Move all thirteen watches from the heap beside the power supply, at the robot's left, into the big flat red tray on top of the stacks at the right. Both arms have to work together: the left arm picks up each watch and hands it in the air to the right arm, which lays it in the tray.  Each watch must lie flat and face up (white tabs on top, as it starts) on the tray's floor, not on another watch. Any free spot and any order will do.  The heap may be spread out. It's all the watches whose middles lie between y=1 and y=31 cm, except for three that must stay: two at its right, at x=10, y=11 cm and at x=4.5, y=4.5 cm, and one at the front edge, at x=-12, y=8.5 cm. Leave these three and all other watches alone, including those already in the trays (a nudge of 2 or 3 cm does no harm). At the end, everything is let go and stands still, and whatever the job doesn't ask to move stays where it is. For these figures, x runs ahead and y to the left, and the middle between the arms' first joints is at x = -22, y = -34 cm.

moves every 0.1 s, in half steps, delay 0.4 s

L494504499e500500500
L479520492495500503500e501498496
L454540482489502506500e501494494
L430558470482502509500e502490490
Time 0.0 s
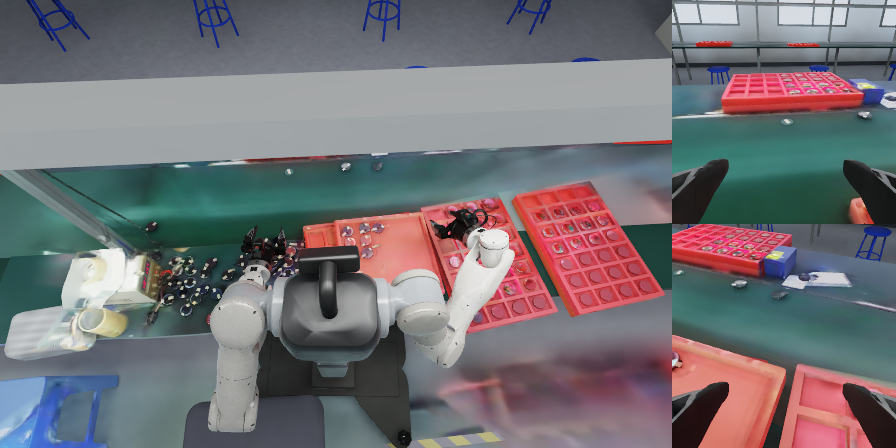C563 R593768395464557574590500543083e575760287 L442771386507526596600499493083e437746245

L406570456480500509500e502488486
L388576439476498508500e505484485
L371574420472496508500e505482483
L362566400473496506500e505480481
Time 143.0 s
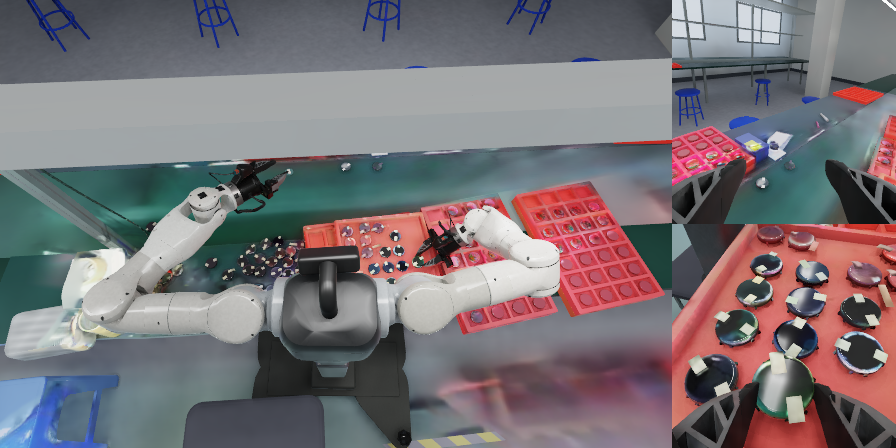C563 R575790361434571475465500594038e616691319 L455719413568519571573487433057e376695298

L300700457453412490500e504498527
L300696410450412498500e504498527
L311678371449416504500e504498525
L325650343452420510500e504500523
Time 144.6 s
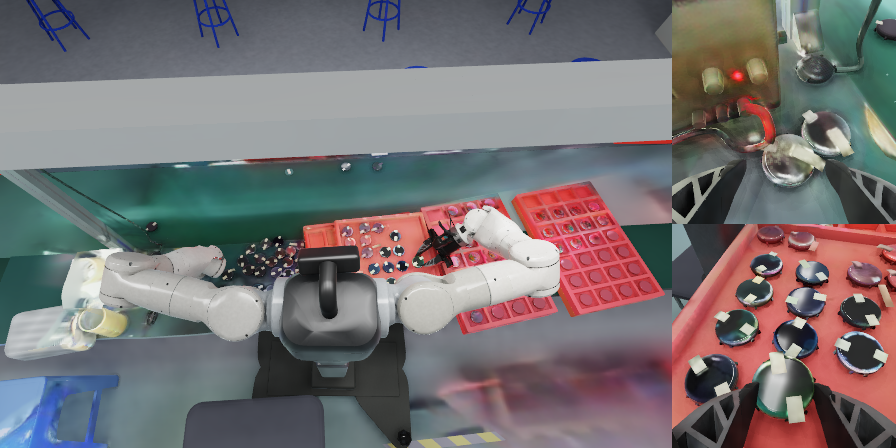C563 R575790361434571475465500594038e616691319 L353807359432571518526500597057e379694313

R500504500 L499504504500500500494
R500508500 L498508502500500500494
R500510500 L496510499
R498508502 L496510499
R498506502 L496508501
R498506502 L496508499
R498506502 L498508500e507498519
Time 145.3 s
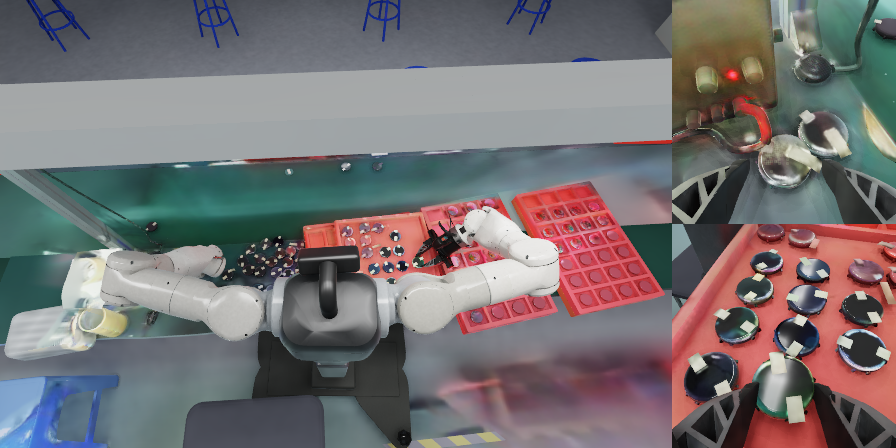C563 R575792361434571475465501594038e616691320 L352808360432571518526500597052e379694314

R498506502 L498508500e507498521
R498508502 L494506499
R500508502 L494508497
R500508502e500508500 L496510499
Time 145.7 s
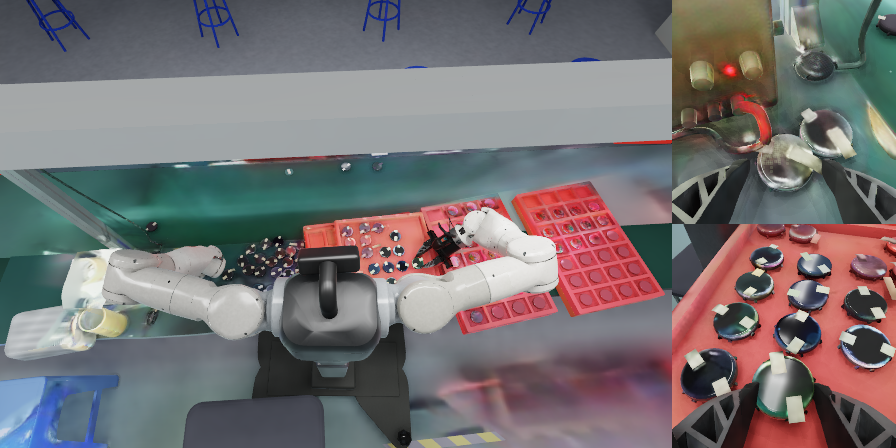C563 R575793361434571475465501594038e616691321 L352810360432571518526500597052e379695315

R498506502e500510498 L498510502
R498506502 L498508500
L498504498
hold
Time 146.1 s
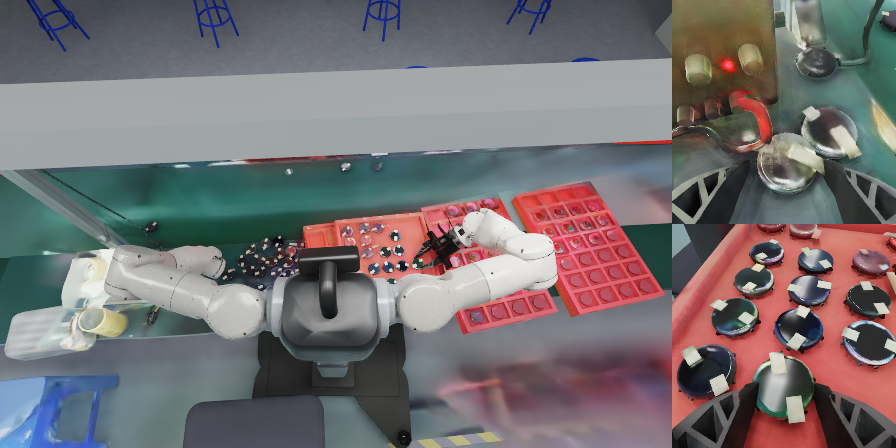C563 R575795361434571475465501594038e615691323 L351812360432571518526500597052e380695318

R498498502
R498498502
hold
hold
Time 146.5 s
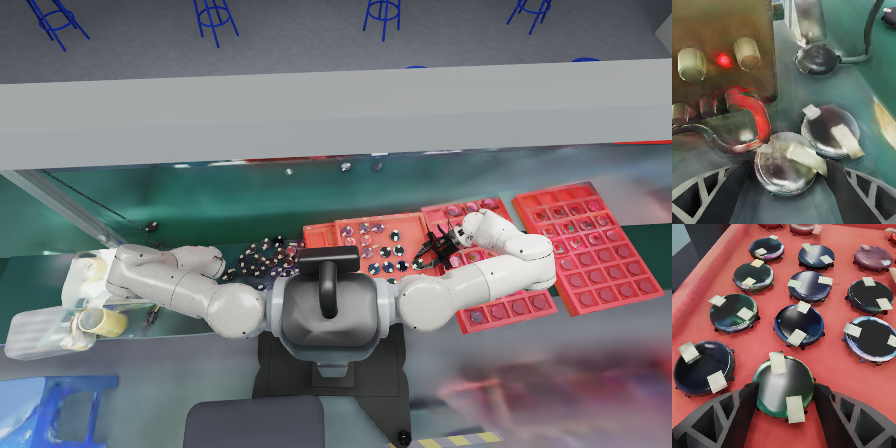C563 R575796361434571475465501594038e615692323 L351813360432571518526500597052e380695318

R498500502502500502514 L500500500500500500460
R498500500502500502514 L500500500500500500460
R500502498500500500512 L500500500500500500461
R502500498 L500498500500500500462
R500498500 L511498498500500500462
R500496500 L519496495
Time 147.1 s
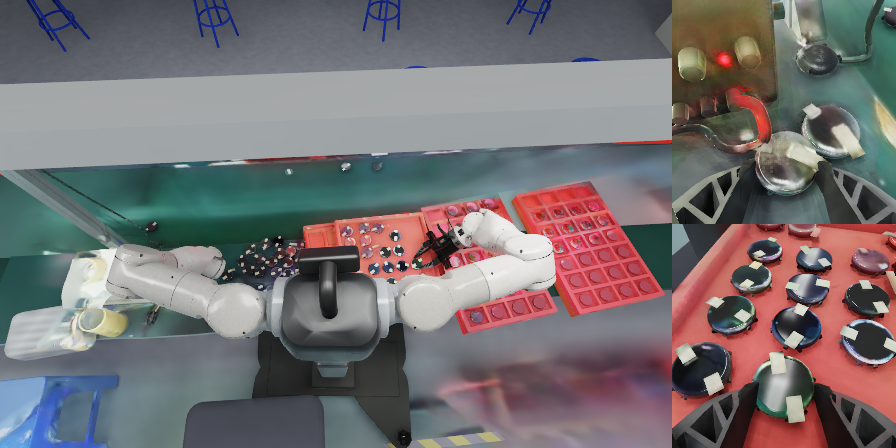C563 R575795361433570475465500594049e615692323 L351813360432571518526500597039e380696318

R500492498 L525490494
R500488500 L525484496
R500490500 L519488497
R500478500e509508473 L517468495
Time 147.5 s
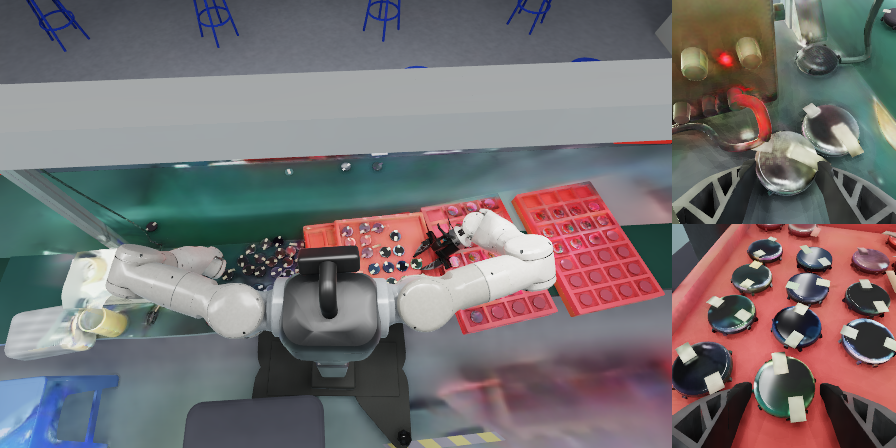C563 R575795361434571475465500594051e615692322 L351812360432571518525500597039e380695318

R502466500 L519442493
R484460512 L522436512502510500490
R469462515506500501500 L522444526502518502490
R451460514506500501500 L526450539501528504490
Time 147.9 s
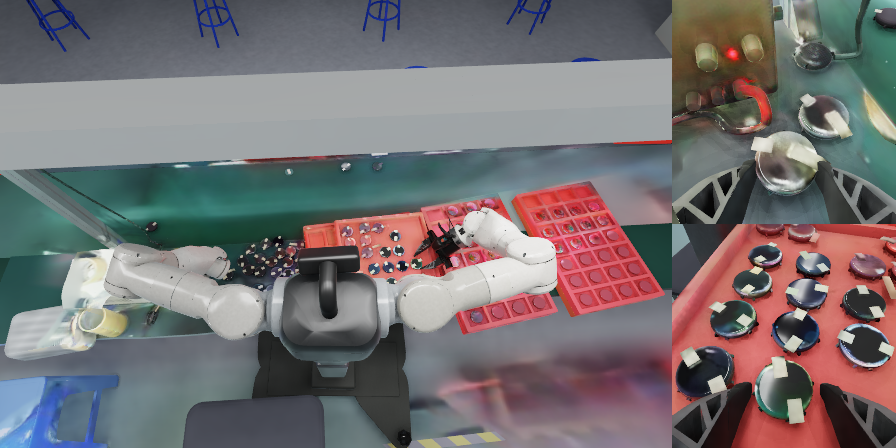C563 R575793361434571475465500594051e616692320 L355809359432571518526500597039e380693317

R438456518508500501500 L530450552503536507490e503468492
R432454521508498501500 L532452552503538507490e504468490
R432454521508498501500 L535454548501536506490
R434456521508498501500 L539452549503538507490
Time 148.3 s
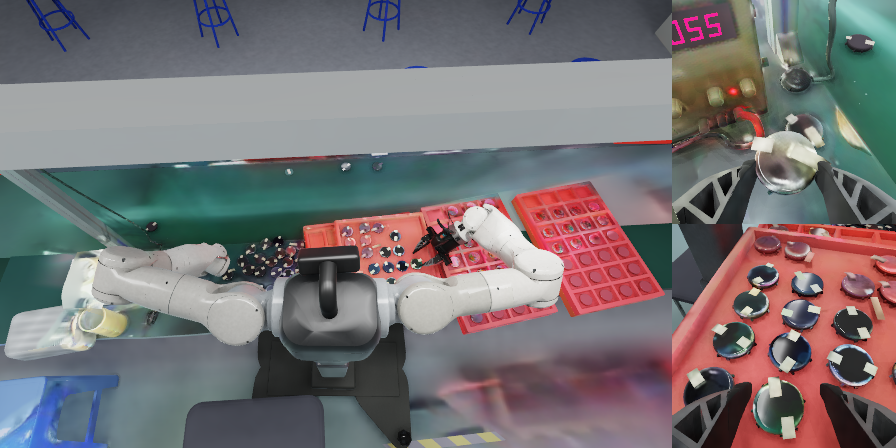C563 R570785362434571476466500594051e618694313 L359796364433569527537500593039e380684313

R434456521508498501500 L539452547503538507490
R434456521506498499500 L541454543501538506490
R436456522506498499500 L543452544501538506490
R436456522508498501500 L546454538501538506490
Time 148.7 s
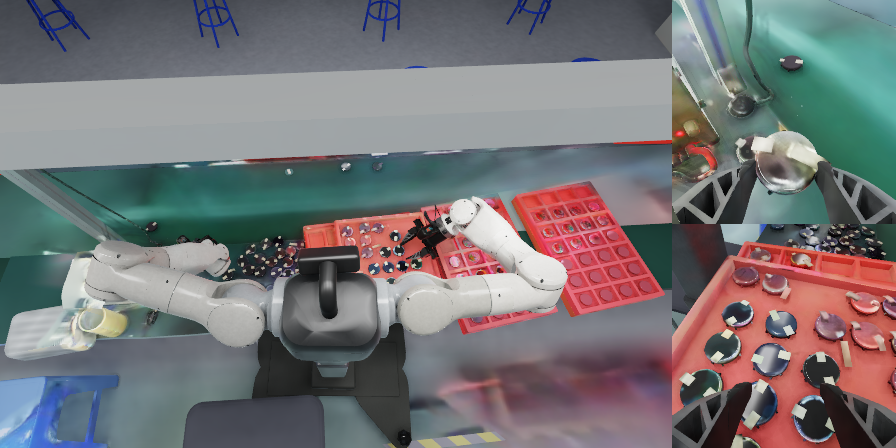C563 R558778366434572479466496594051e618695311 L365787373438565544559501581039e381678313

R436458522508500501500 L549454534503538507490e517458495
R436458520506500499500 L552454529503538507490e519458493
R436458520506498499500 L555454525503536507490
R436456522508498499500 L557452522501536508490
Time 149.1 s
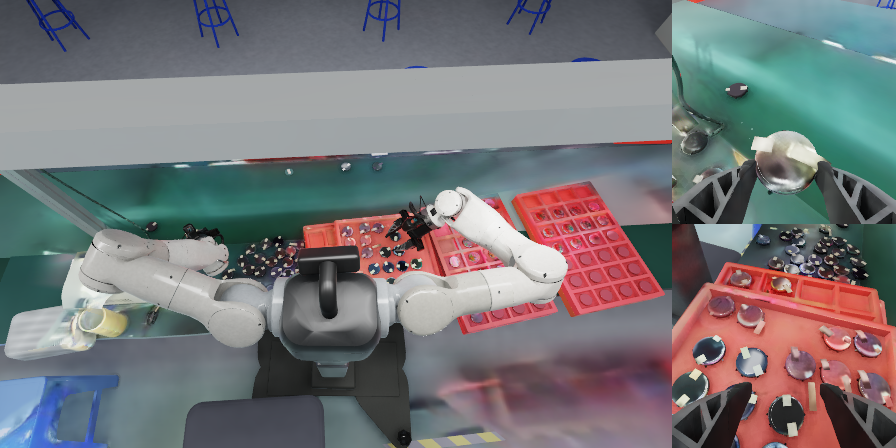C563 R545769370434573482466492594051e617690316 L374777383450562561579503561039e385668314

R436458520506498499500 L558454518501538508490
R436458520506498501500 L559452514503538507490
R436460520506498499500 L558454508501536506490
R436460518506498499500 L561454502501536506490
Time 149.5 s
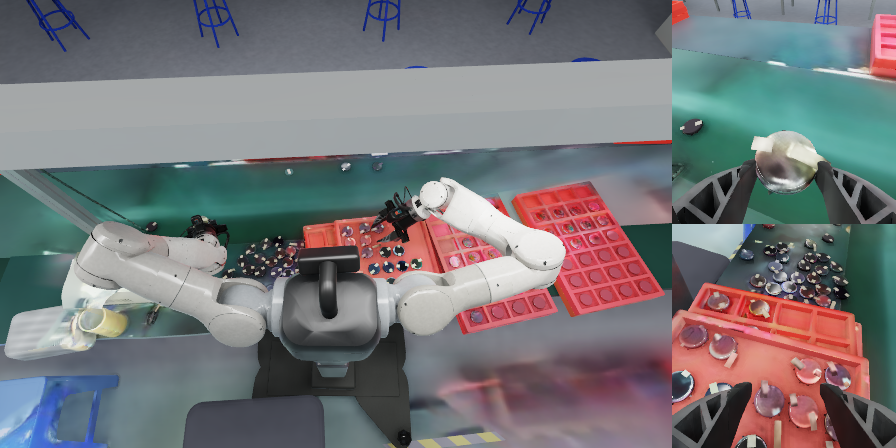C563 R530760375434574486466487593051e614683323 L386767390468558575594507535039e391657313

R434458517508498499500 L561452500503538509490
R436460518506500499500 L560454496503538509490
R434460517506498501500 L558454493503536507490
R434460517506498501500 L558452491503536507490
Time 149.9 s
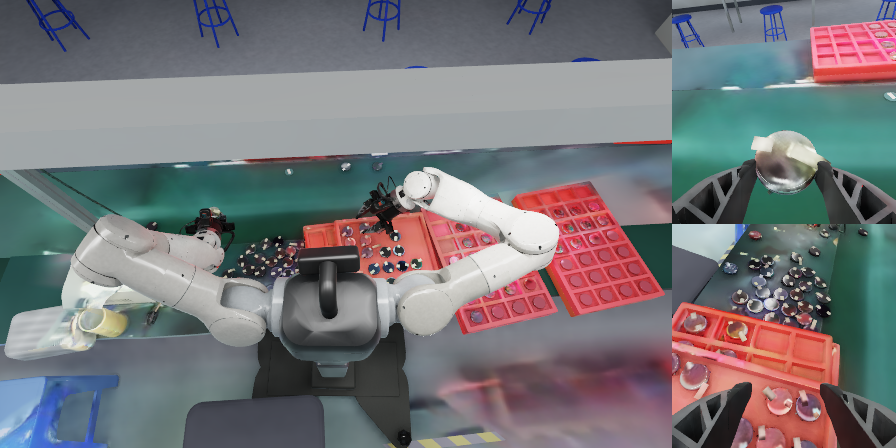C563 R519752379434574489466484593051e610677330 L397758393485556582599511511039e397649312

R436460518506500499500 L558452491503536507490
R436460518506500499500 L557452489503536507490
R434458517508500499500 L557452487503536509490
R434458517508500501500 L557452485503536509490
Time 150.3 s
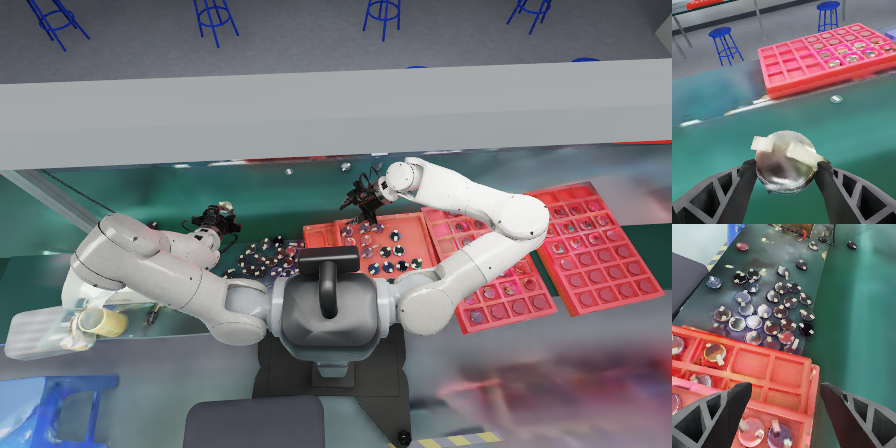C563 R504743383434574492466479592051e602669338 L411747392508553584596517480039e405640306

R433458515506498501500 L557454485503536507490
R433458513506500499500 L555454485503536507490
R433458511508500499500 L555450487503538509490
R434456509508500501500 L556448491505538509490
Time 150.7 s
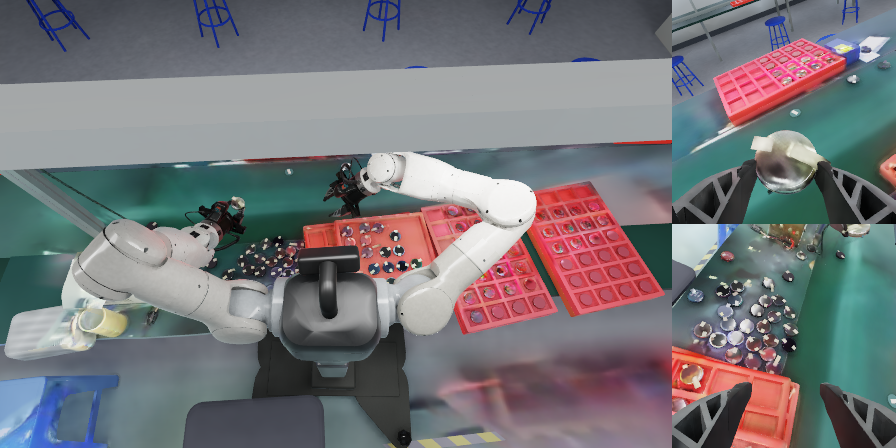C563 R492736386434575495466476591051e595664344 L422739390526553581588522458039e412634301

R432456509506500501500 L556450493505536509490
R431456503506500499500 L556450493503536507490
R431454501508500499500 L556450495503538507490
R439458498508498501500 L548454502505536509490
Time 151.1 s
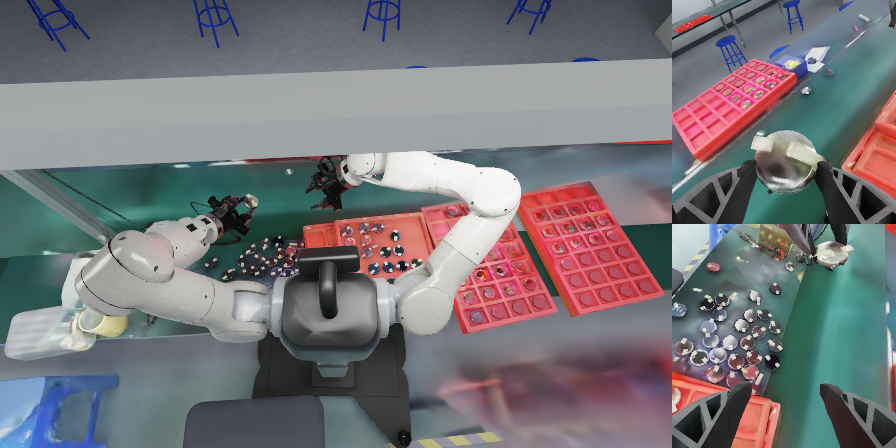C563 R477726388434575499466472590051e584658349 L436728386547554570569527433038e418631293

R448464495508498501500 L542460505505536509490
R460474495 L531472507503526505490
R468478495 L523480508504516503490
R480486499 L515488505502506502490
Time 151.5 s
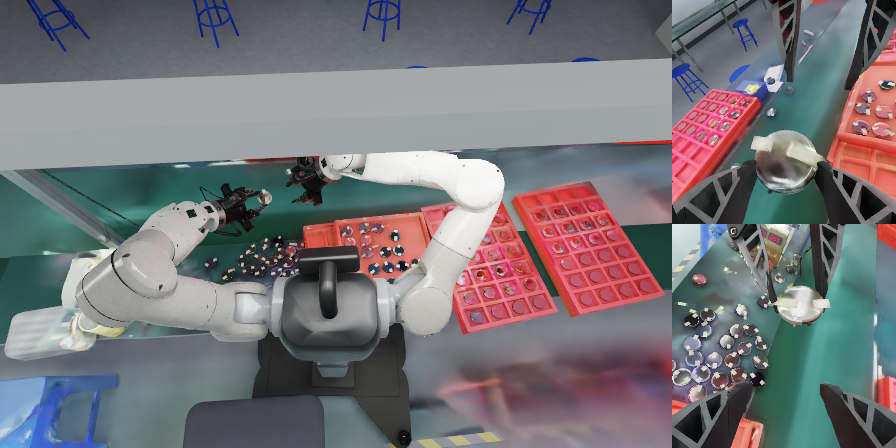C563 R465719388434575501466469589051e575654351 L447720384560555558550531419038e420630290

R486490498 L508492503
R494494499 L502496500
R496496499
hold
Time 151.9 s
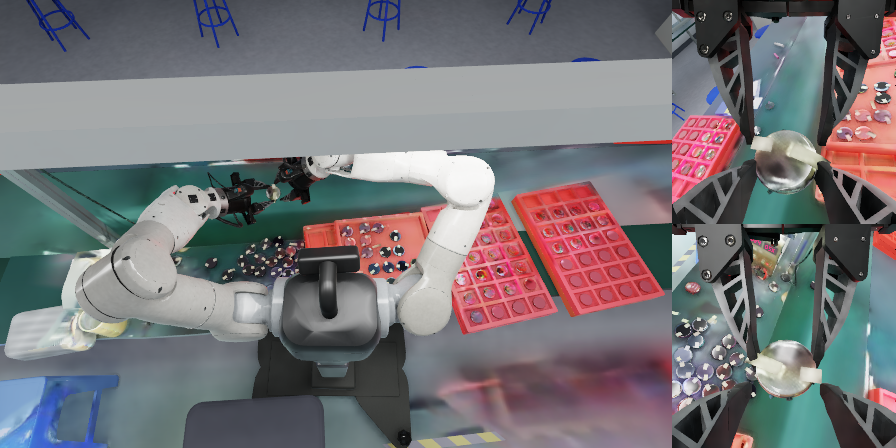C563 R458715387434575503465467588051e570651352 L453715385567556548534534413038e419630291

hold
R498498502502500500460
R498498502502500500460
R498498500500500500462
R500498500500500500464
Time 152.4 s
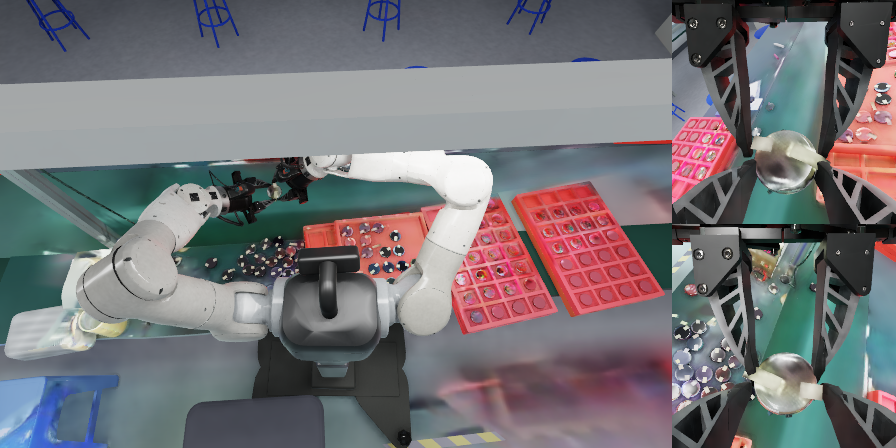C563 R457714387434575503465467588051e569651352 L454714386567557548534534413038e420630290

R500498500500500500464
R500498500500500500464
L500500500500500500520
L500500500500500500520
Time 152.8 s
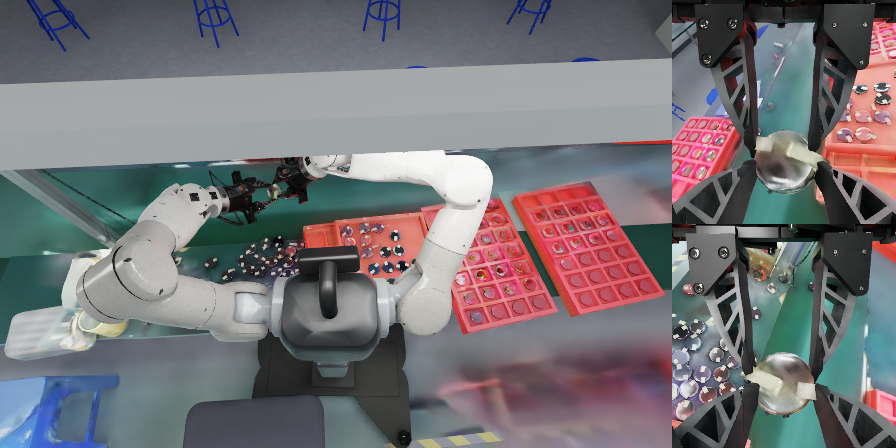C563 R457714387434575503466466588037e569651352 L454714386567557548534534413038e420630290

L500500500500500500517
hold
hold
hold
R505502507500500502490e506504501
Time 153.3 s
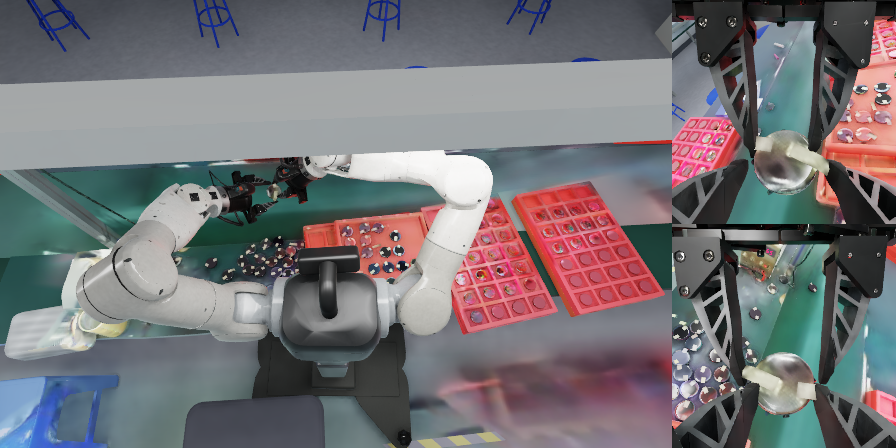C563 R457713387434575503466466588037e569651352 L454714386567557548534534413056e420630290

R522508528497502506490e518514503
R553520559494504509490e537530506
R585538585492506513490e553544509
R618560597490508513490e566558507
R653590594486508510490e573568500
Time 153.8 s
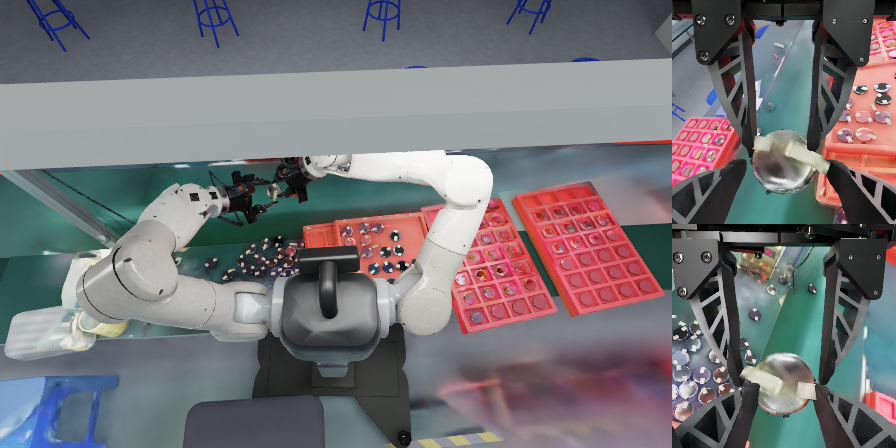C563 R458713389432574503466466587037e572653352 L454714386567557548534534413057e420630290

R684620579485508508490e578576493
R712652551486506502490e580582481
R731674510482504497490e578582470
R739686465479502492490e574580459
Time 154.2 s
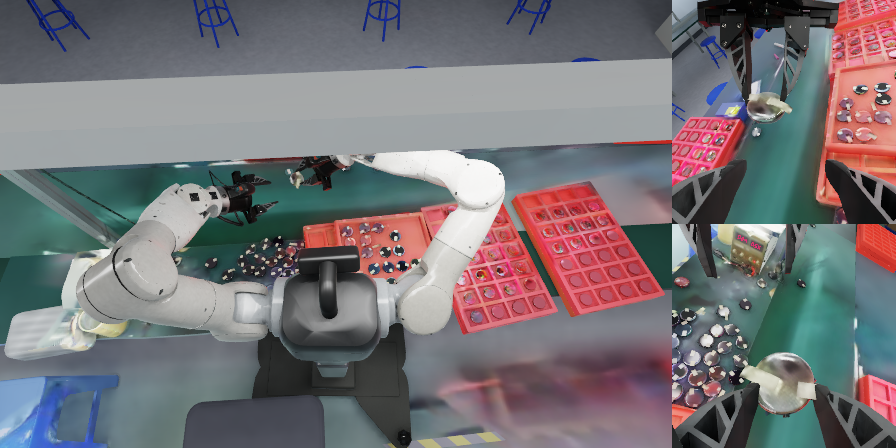C563 R476721404427568501470467590036e581661352 L454714386567557548534534413057e420630290

R734684423477500490490e567574452
R717670388475498490490e557564447
R692646368476496488490e547552447
R658616368477496490490e536542453
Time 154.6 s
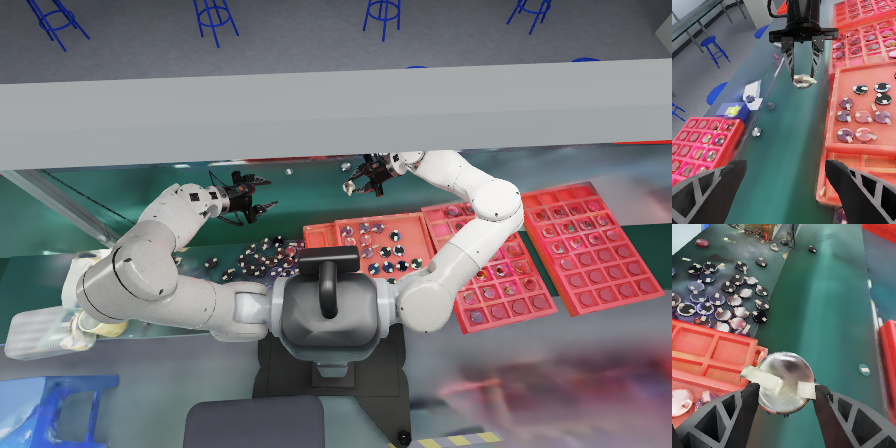C563 R519751411426567495471476593036e597676348 L454714386567557548534534413057e420630290

R616580389481496493490e524530463
R569548428487498494490e514518476
R525520470e506506491
R506506491
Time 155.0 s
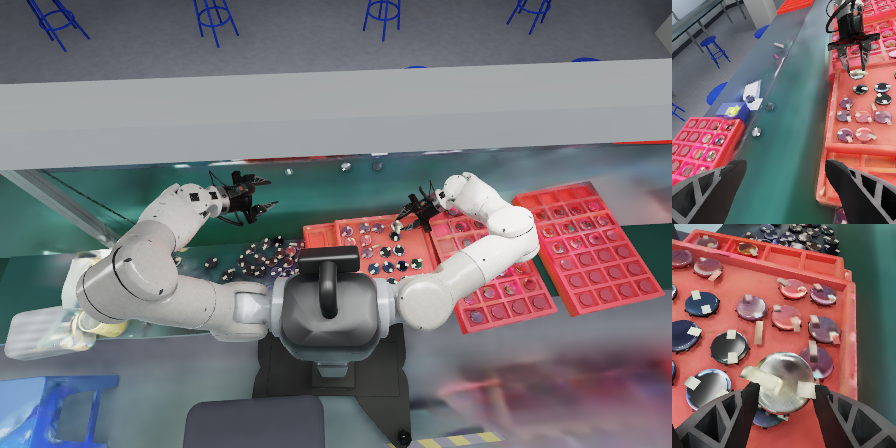C563 R561782388431570481466492594036e608688338 L454714386567557548534534413057e420630290

hold
hold
hold
L501500506501498496500e495502507
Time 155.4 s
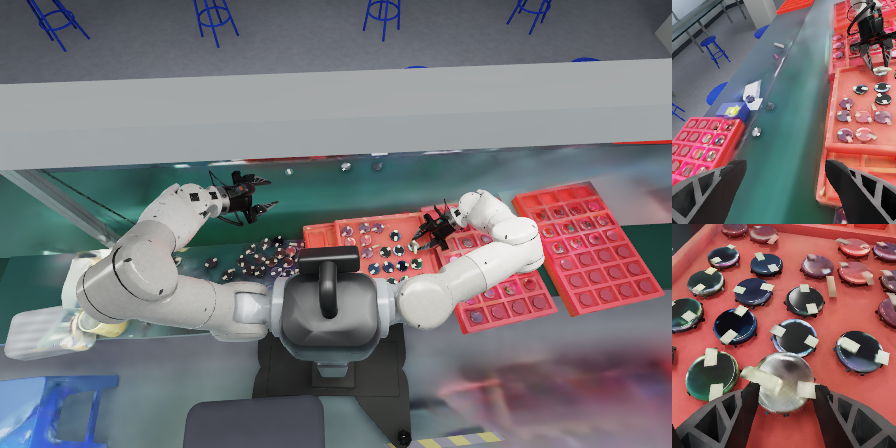C563 R573791376434571475465500594036e610691334 L454714386567557548534534413057e420630290

L500500526502492490500e484506522
L497502554503484480500e469514541
L491504580503474470500e456524560
L475514599502462464500e445536572
L451530613501452460500e439548577
